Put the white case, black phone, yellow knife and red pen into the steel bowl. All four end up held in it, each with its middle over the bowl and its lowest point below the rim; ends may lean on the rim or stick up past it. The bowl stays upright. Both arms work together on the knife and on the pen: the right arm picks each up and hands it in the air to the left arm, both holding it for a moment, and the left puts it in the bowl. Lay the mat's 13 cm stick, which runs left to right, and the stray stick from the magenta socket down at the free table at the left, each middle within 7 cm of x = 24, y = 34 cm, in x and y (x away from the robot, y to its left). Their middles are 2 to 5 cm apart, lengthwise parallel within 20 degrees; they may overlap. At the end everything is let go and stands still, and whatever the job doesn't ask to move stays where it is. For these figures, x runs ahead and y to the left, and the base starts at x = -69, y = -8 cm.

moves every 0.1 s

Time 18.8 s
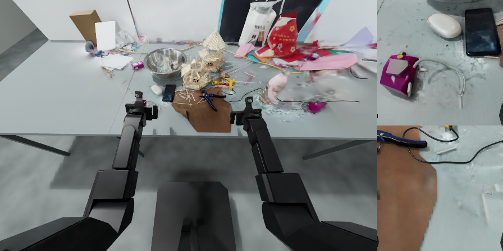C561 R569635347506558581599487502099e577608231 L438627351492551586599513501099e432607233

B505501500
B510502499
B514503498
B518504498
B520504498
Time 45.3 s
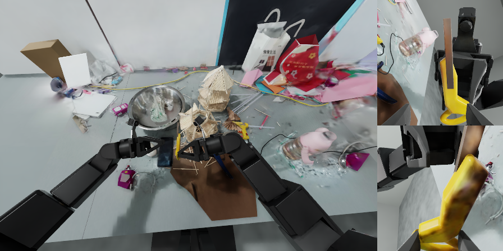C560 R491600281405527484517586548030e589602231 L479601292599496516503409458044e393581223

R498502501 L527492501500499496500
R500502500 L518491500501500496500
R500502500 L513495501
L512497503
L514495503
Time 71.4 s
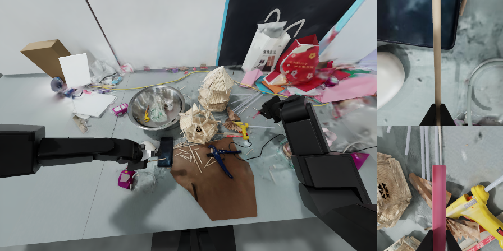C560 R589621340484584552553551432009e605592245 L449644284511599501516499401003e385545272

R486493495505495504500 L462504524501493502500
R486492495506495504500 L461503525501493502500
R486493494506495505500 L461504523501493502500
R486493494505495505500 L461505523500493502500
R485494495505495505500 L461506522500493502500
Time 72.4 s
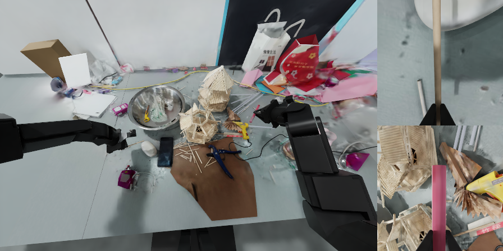C560 R578614334466573560560566454009e605595233 L417647306511599505535500406003e381538269

R484494495505495506500e488508488 L461514519500492502500
R482494492505495506500 L461522510498493503500
R480492493507494506500 L467524509497494502500
R485494494505496505500 L478520506498496502500
R485495493504496505500 L486523499498498502500
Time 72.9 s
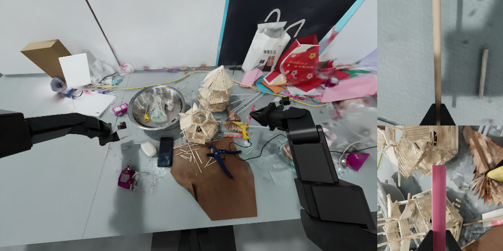C560 R571612331456565561561572467009e602597227 L402651315509599507544503410003e383540271

R480491492506493506500 L493528493497499501500
R475492488507492506500 L497529491497500501500
R475492488506492506500 L500525489497501501500
R473492487506492507500 L497517488497500501514
R473491488507492507500 L497512488497500501514
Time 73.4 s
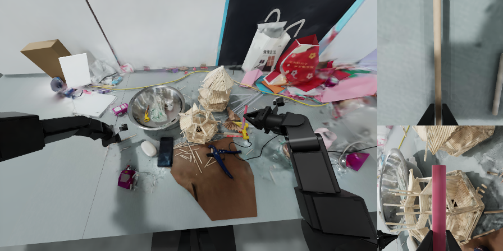C560 R562609326443556560560578484009e601597222 L402658316510599507544502410006e386544274

R470494485505492507500 L499509489497500501510
R469495484505491506500 L500509489497501501500
R465494483505490507500 L501498490497498496500
R463496482504491507500 L501487490496496492500
R464497483503492506500 L503475492497493489500
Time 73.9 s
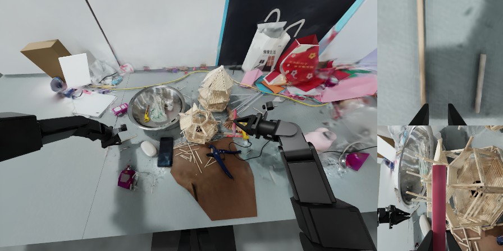C560 R547606317429546554555583502009e598598216 L403656312517599503547494412015e384543273

R465497483503492506500 L504465495498490487500
R475496489502494505500 L506472502500494491500
R476497489501495505500 L517477502500496491505
R473496488503494505500 L528478495498494487505
R474497488502494505500 L527480495499496488500e492496486
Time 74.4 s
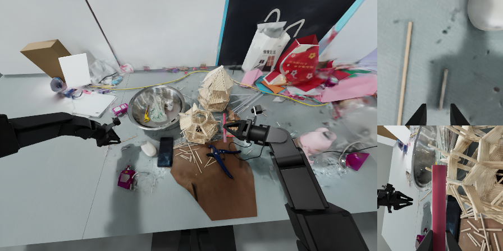C560 R535606310422540547551585512009e595599214 L410643311536593503556481419019e379537266

R475498488501494505500 L520481492499495490500e491496483
R473496488502494505500 L526483487498492488500
R475498489501495505500e485506496 L525488481497496490500
R474497488502494505500 L527487483497496489505
R473497488503494505500 L530483486497493486505
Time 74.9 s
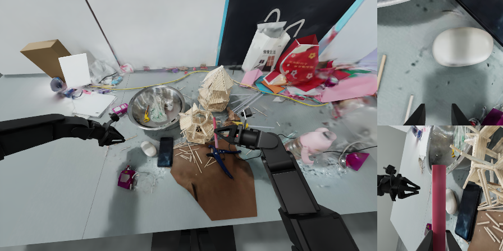C560 R525604304415534540544587521009e592601212 L422634308553585507560468427022e376535261

R476500489501495504500 L523487485497496490500
R476501489500495504500 L523488484497495490500
R473499488502494504500 L528484485497493487500
R476501490501495504500 L524487484497496489500
R476501489500494504500 L524487484497495489500
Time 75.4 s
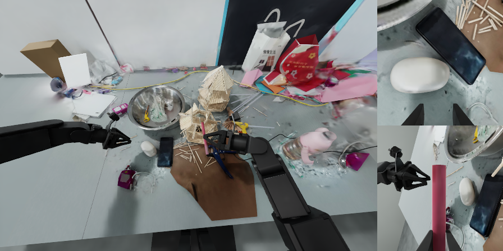C560 R514603298409528532538588530009e589602212 L434626304568573511560454434023e374533257

R474501488501494504500 L527484486497493487500
R477503491500495504500 L523487484497496490500
R476504490499495504500 L523487484496495489506
R475504489500494504500 L527483486496493486506
R476503491500495503500 L522488485497496490500
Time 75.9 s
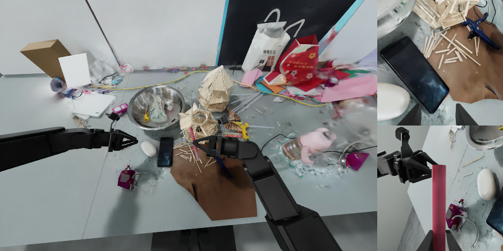C560 R504602292405523522530588537009e586603212 L445618300580558517556440443028e373533254

R476504491500495503500 L524487485497495490500
R474502489501494504500 L527482486497493487500
R477503492500495503500 L524485484497496489500e498506490
R480502494500496503500 L525486484496495489500e499508491
R480502495500496503500 L527483486496493487500
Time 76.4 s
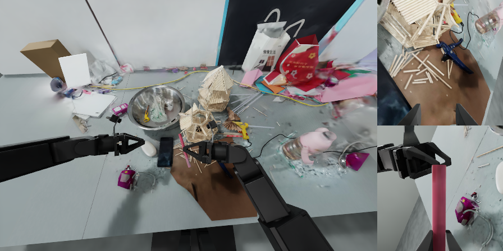C560 R495603285403519514523587543009e583604213 L457611296587543526550428452028e372536251

R482502496500497502500 L525484485497496489500
R485501499 L526484485497496489506
R489501501500499502500 L529482486497494487506
R490500501 L528484485497496488500
R493502503 L532484485497496488500
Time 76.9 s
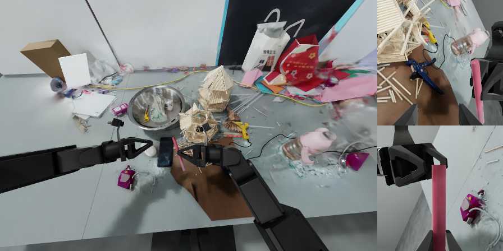C560 R490603283402518511521587545009e581604213 L467602292590527535541419458033e373539250

R495500504 L534482488496494487500
R495500504 L529485486496497489500
R495500504 L529492492498500493500
R495500504 L527498500499499496500
R495500504 L529497502499500495500
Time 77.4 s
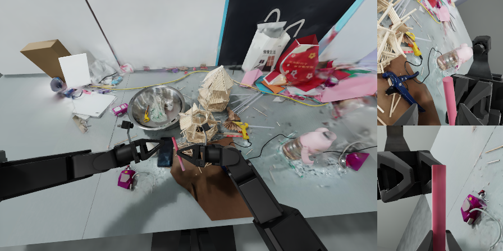C560 R490603283402517511520587544009e580605213 L480599291590518540534414462033e376546253

R497500504 L525497500499501496500
R499500503 L517500502e507516502
R499500503 L514500503e506513501
L511500500
L510502498
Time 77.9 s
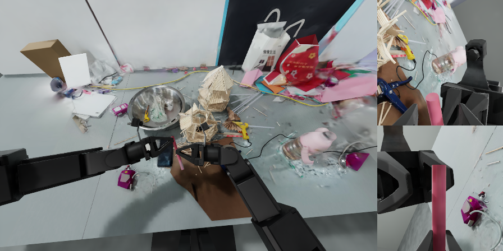C560 R489603284402517511520588544009e579605214 L486598293590516540532413462033e379551255

L509503499
L511502500
L511501501
L509501502
L506500502
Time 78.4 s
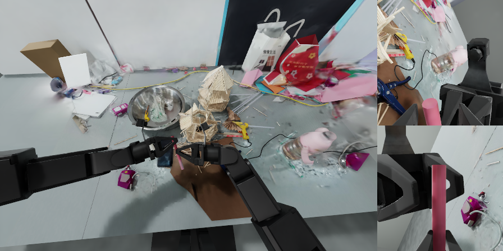C560 R489603284402517511520588544009e579605214 L490599293591516539532413463033e381554257

L504500501
L502500500
L502500500
L502500500
L502500500
L502500500
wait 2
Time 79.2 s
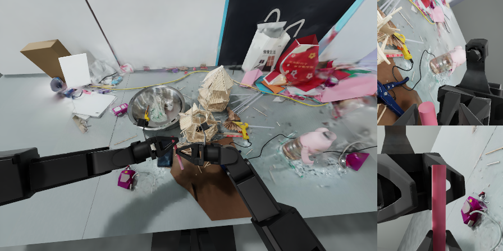C560 R489603284402517511520588544009e579605214 L490599294591516539531413463033e381555257

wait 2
L498502500499500500494
L495504499499500500494
L493506499500499501495
L493507499
L496506497499500501494
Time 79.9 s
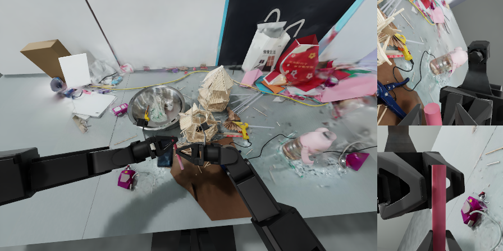C560 R489603284402517511520588544009e579605214 L490599294591515539531412463025e381555257

L496505497499500501494
L497504497499500501488
L497504496500500501488
L497504496500500501491
L498503496499500501493
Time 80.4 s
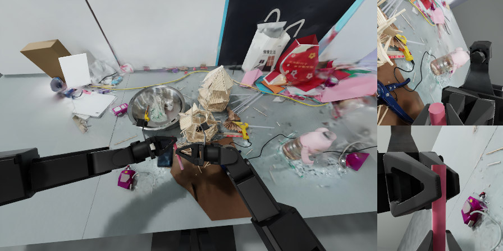C560 R489603284402517511520588544009e579605214 L489600294590515540531412463012e381555257

L498503497499500501495
L498501497499500500495
L499501498500500500504
L499501498
hold
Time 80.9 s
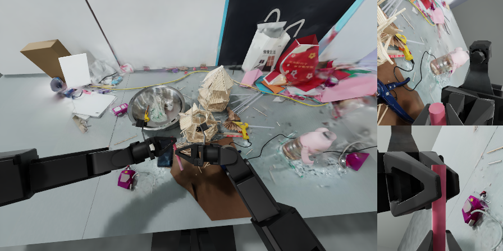C560 R489603283402517510520588544009e579605214 L489600294590515540531412463011e381555257

hold
hold
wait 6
R501499500500500500522
R502499500500500500522
R501498499501499500514 L500501501499500500504
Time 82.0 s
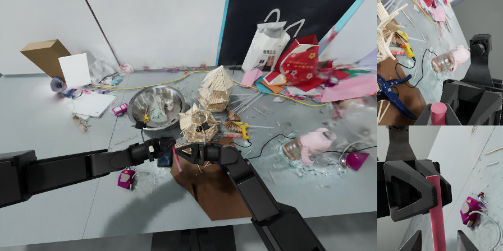C560 R489603284402517512521588543028e579605214 L488601292590516539532412463009e380554256

R499499497 L502497504
R512497496 L491495500
R526495494 L478493495
R539497494 L473501506500500506500
R543498492 L478509517499501511500
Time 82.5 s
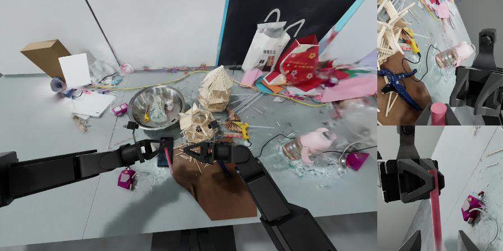C560 R497601285402515511518588544029e585603213 L482601291590519538534413464009e377549253

R540499489 L486507527500501510500
R526500492 L492498525502500505500
R526501492 L496501527502501506500
R531500490 L498506532500502510500
R541504489 L498505544502501511500
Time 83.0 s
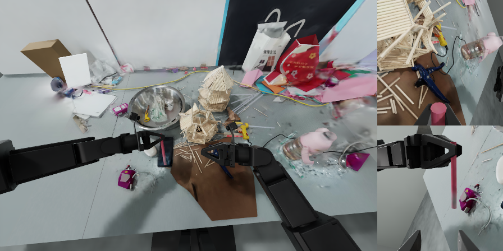C562 R514603277402515512519588544029e597601203 L477611297586539533549420465009e378549254

R527504492 L504497531503501505500
R519503493 L504499531502501505500
R518501492 L501505534501503509500e509505515
R522504492 L501504543502502510500e511506518
R515505494 L501502544503501510500
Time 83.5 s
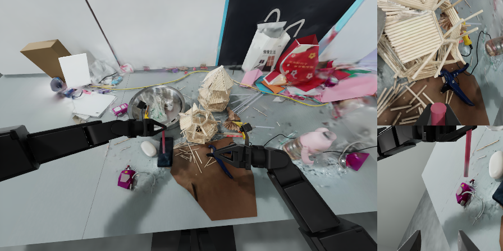C560 R523599281402515511519587545029e604593205 L475613315580553529560428465009e381548264

R506504495 L501503544502502511500
R502503495 L501503542502502510500
R502503495 L502504542502502510500
R502504495 L501508540501503512500
R502504495 L501506539501502511500
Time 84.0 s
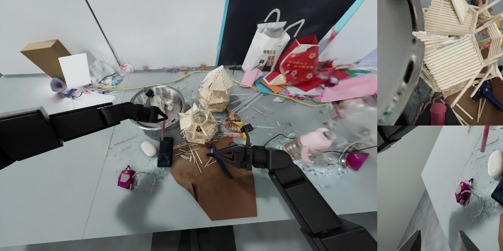C560 R523600280402516511519587545029e604593205 L474619331568569525572442463009e389549275

R502503496 L501505541501502511500
R502501498 L500507541501503512500
L500506541501502511500e524502525
L501506541501502511500e525502524
L501506542501501511500
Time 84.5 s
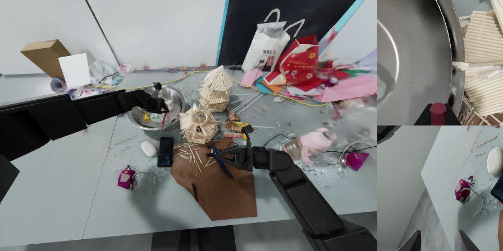C560 R524600280402517511520588544029e605592204 L473625344555581520580456460009e398550286

L501504544502501511500
L502506542501501511500
L501513539500501511500
L501513534501501509500
L504518528501500507500
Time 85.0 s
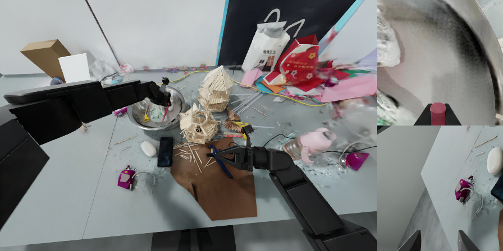C560 R524600280402517511520588544029e605592204 L473633361539590518586472458009e415550298

L505523523501500506500
L506521518500500504500
L509520510e525514505
L506520506e520515501
L507523500
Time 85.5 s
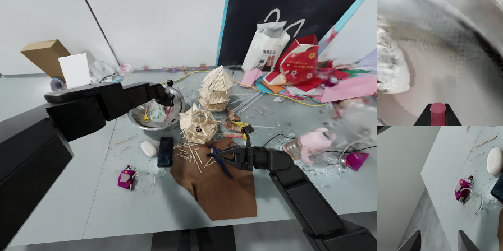C560 R524600280402517511520588544029e605592204 L475644367534592519587477457009e427555302

L508518498
L508511501
L506509502
L505510500
L505508498
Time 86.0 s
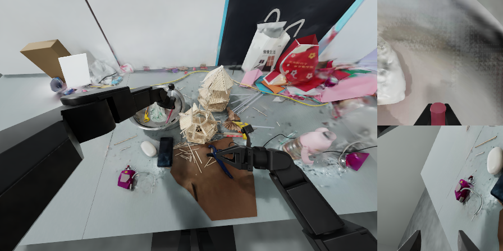C560 R524600280402517511520588544029e605592204 L476649368534592519587476458009e433558302

L505507498
L505507499
L506509499
L506510498
L505508497
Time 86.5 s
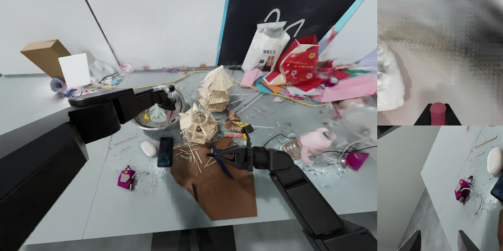C560 R524600280402517511520588544029e605592204 L477652368535592519587476458009e435559302

L504504498
L504502499
L505501499
L506501498
L507500498
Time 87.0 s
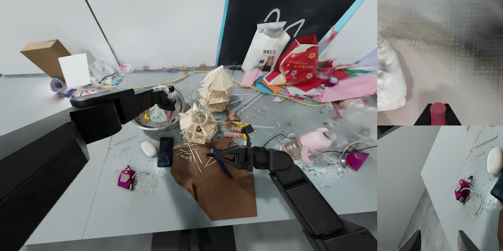C560 R524600280402517511520588544029e605592204 L476653368534592519588476458009e436560302

L507500498
L504501498
L502501499
hold
hold
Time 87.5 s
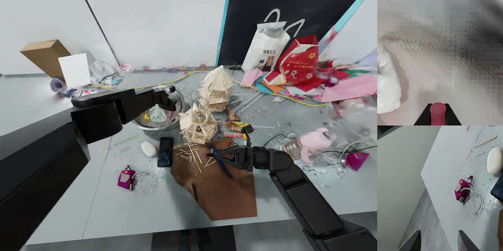C560 R524600280402517511520588544029e605592204 L477653368535592519587476458009e437560302

L501500499500500500514
L501500499500500500510
L501500499500501500506
hold
L497486501
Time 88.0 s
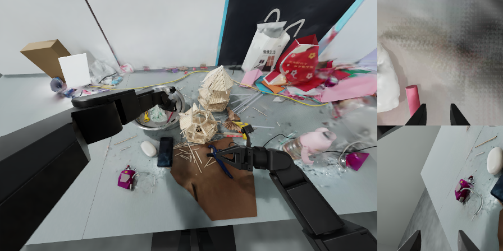C560 R524600280402517511520588544029e605592204 L478653367534592518587476458019e435559302

L494474501
L490454502
L483440508
L488433501505498498500
L494438488506496499500e448480482
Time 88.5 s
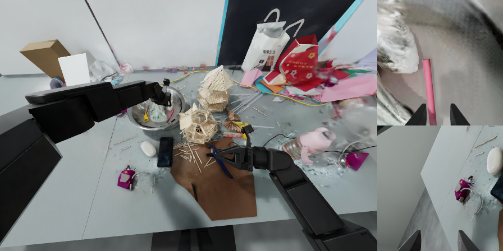C560 R524600280402517511520588544029e605592204 L470635364530593520590479462019e418553299

L503461467504498499517e457495477
L508479462504498499517
L506495456501498500511
L505497457501497500513
L499495462502496502512
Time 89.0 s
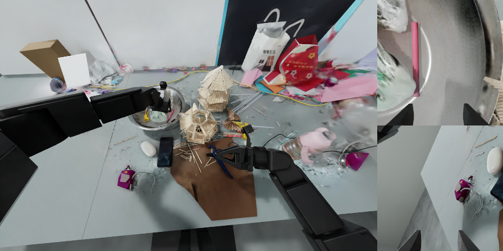C560 R524600280402517511520588544029e605592204 L471628347525593527594483470042e405553289

L498496462502496502507
L501497460502496501512e487512481
L501498458501496501512e488514480
L501498459501495500507
L499494463503495501512
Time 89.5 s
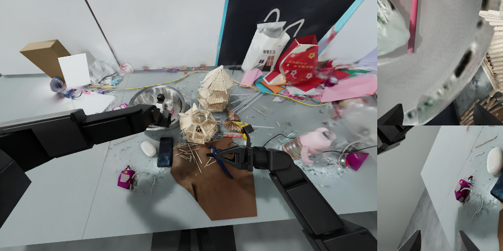C560 R524600280402517511520588544029e605592204 L470628329517593533597489479059e400559281

L499494463502495502512
L499497461501496502507
L500502460501496502517
L498505460501494502516
L499506460501495502509
